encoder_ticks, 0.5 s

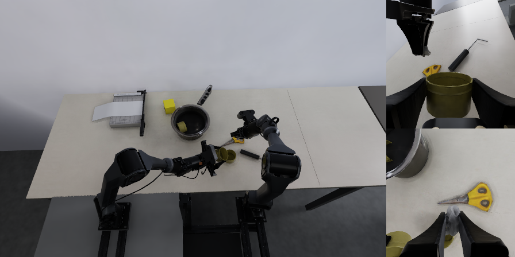R joints -9 90 -51 36 45 -48, 325 -279 129, 33 35 -88, 28 -92 -27, 18. L joints -62 117 -55 3 -36 22, 225 -181 120, 37 -85 -38, -90 -23 -36, 60. Camera -191 -31 1031, 53 -3 -85, -5 -100 0
1947,3073,1472,2458,2558,1501,18,1341,3380,1418,2087,1641,2293,60

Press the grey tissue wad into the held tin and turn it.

1880,3183,1384,2266,2585,1443,0,1239,3457,1289,2033,1741,2142,21
